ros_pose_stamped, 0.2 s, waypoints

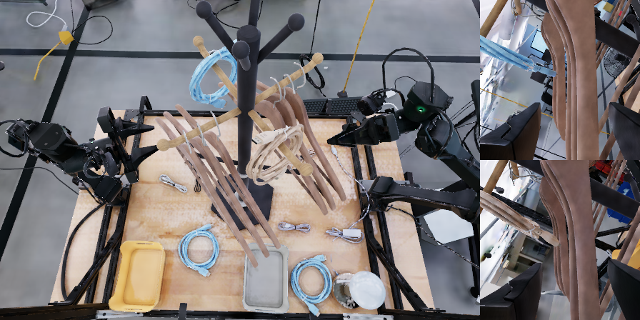R 11 -203 450, -32 95 0, 45 15 -88, 45. L 8 214 448, 32 -95 0, -45 -16 -88, 45. Camera -308 11 1026, 42 1 -91, 2 -100 0
right_pose: {position: {x: 0.0108, y: -0.2034, z: 0.4498}, orientation: {x: -0.650, y: -0.282, z: -0.057, w: 0.704}}
right_gripper: {position: 0.0451}
left_pose: {position: {x: 0.0083, y: 0.2139, z: 0.4478}, orientation: {x: 0.283, y: -0.647, z: 0.706, w: 0.060}}
left_gripper: {position: 0.0452}

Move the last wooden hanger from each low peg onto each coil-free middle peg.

finished: true
